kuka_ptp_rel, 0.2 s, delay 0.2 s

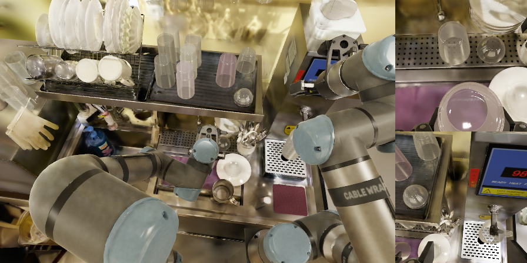R joints -71 -53 -111 -77 81 16, 376 -306 552, 49 0 -87, 0 -100 0, 88. L joints -115 -93 -143 -10 98 -18, 354 -23 184, 41 -4 -91, -11 -99 -1, 68. Camera -100 5 1090, 53 1 -85, 4 -100 1

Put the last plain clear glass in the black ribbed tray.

L: PTP_REL {A1 0.40, A2 5.20, A3 5.13, A4 -10.28, A5 -0.16, A6 0.37}
L: GRIP(27.1)
